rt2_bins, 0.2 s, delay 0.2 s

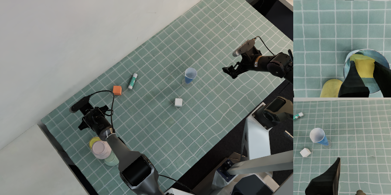R 254 -286 198, 55 0 -83, 0 -100 0, 100. L 486 299 74, 32 0 -95, 0 -100 0, 33. Camera 150 282 1161, 22 -19 -96, -65 -76 0

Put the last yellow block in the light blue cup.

0 128 128 128 128 128 128 0 127 128 141 128 128 128 172
